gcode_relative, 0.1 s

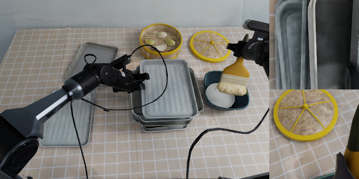R 455 -418 217, 66 -25 -71, -34 -94 1, 31. L 346 -34 148, 26 -57 -78, 1 -80 60, 6. Camera -3 -2 727, 50 -1 -86, -2 -100 0

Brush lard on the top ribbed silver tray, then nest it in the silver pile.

T1 G91 G1 X0.0 Y-0.1 Z-0.6 A0.0 B0.0 C0.0 S0.0
T2 G91 G1 X0.0 Y0.0 Z0.0 A0.0 B0.0 C0.0 S0.0
